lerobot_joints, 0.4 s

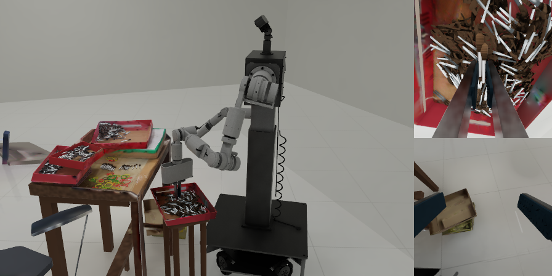R joints -98 77 100 -93 24 40 -15, 520 -415 54, 73 1 -68, 1 -100 0, 94. L joints -102 -71 134 -102 -22 97 -4, 367 378 62, 0 0 -100, -67 -74 0, 8. Torso joints 130. Base. Camera -151 1957 970, 21 -91 -34, -97 -23 0
{"right_j1.pos": -98.0, "right_j2.pos": 77.4, "right_j3.pos": 99.7, "right_j4.pos": -92.6, "right_j5.pos": 24.3, "right_j6.pos": 40.4, "right_j7.pos": -14.8, "right_grip.pos": 100, "left_j1.pos": -101.8, "left_j2.pos": -70.5, "left_j3.pos": 133.8, "left_j4.pos": -102.3, "left_j5.pos": -22.1, "left_j6.pos": 96.9, "left_j7.pos": -3.6, "left_grip.pos": 9, "t1.pos": 130.1, "forward.pos": 0.0, "left.pos": 0.0, "turn_left.pos": 0.0}

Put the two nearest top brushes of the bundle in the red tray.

{"right_j1.pos": -98.0, "right_j2.pos": 77.4, "right_j3.pos": 99.7, "right_j4.pos": -92.6, "right_j5.pos": 24.3, "right_j6.pos": 40.4, "right_j7.pos": -14.8, "right_grip.pos": 100, "left_j1.pos": -101.5, "left_j2.pos": -70.8, "left_j3.pos": 134.0, "left_j4.pos": -101.1, "left_j5.pos": -21.7, "left_j6.pos": 95.7, "left_j7.pos": -3.2, "left_grip.pos": 6, "t1.pos": 130.1, "forward.pos": -0.1, "left.pos": 0.0, "turn_left.pos": 0.0}
